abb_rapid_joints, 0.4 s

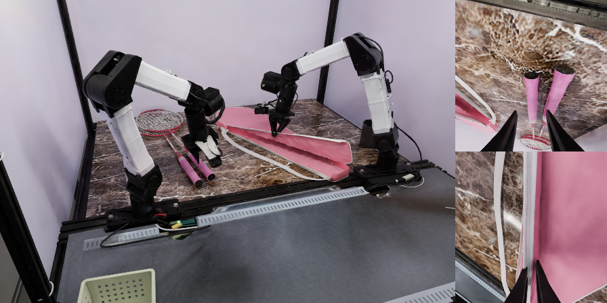R joints 43 113 84 -54 -13 7, 278 -113 66, -6 25 -97, 54 -80 -25, 10. L joints -57 76 46 -46 -6 111, 156 192 77, 21 -15 -97, -21 96 -20, 44. Camera -764 375 618, 84 -24 -49, -28 -96 0
T_ROB_R: MoveAbsJ [43.2,113.1,84.5,-54.2,-12.9,7.1], vmax, fine, tool0;
T_ROB_R: g_MoveTo 9.6;
T_ROB_L: MoveAbsJ [-56.6,76.3,46.2,-45.7,-5.6,110.6], vmax, fine, tool0;
T_ROB_L: g_MoveTo 43.8;

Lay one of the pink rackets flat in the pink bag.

T_ROB_R: MoveAbsJ [43.3,113.0,84.0,-53.9,-12.9,7.2], vmax, fine, tool0;
T_ROB_R: g_MoveTo 0.0;
T_ROB_L: g_MoveTo 43.7;
